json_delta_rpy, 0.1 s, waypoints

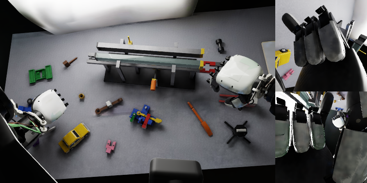R 343 -138 168, -45 54 -71, -73 -69 -5, 30, tips 48 100 69, 50 47 74, 23 76 8, 36 74 -7, 49 74 -22. L 283 444 60, -12 17 -98, 80 -56 -19, 24, tips 27 -104 63, 26 -54 66, 13 -81 3, 28 -79 -10, 44 -78 -23. Camera 142 22 852, 28 12 -95, 7 -99 -11

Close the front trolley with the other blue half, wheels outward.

{"right": {"position": {"x": 0.5, "y": -0.3, "z": 0.0}, "rotation": {"roll": 0.0, "pitch": 0.0, "yaw": 0.3}, "grip": 0.37, "thumb": {"thumb_x": 0.1, "thumb_y": -1.0, "thumb_z": -0.2}, "index": {"index_x": -0.1, "index_y": 1.6, "index_z": -0.6}}, "left": {"position": {"x": 3.2, "y": 34.5, "z": -3.8}, "rotation": {"roll": -0.8, "pitch": -1.5, "yaw": 8.7}, "grip": 0.31, "thumb": {"thumb_x": 0.0, "thumb_y": 0.4, "thumb_z": -0.1}, "index": {"index_x": -0.1, "index_y": -1.4, "index_z": -0.4}}}
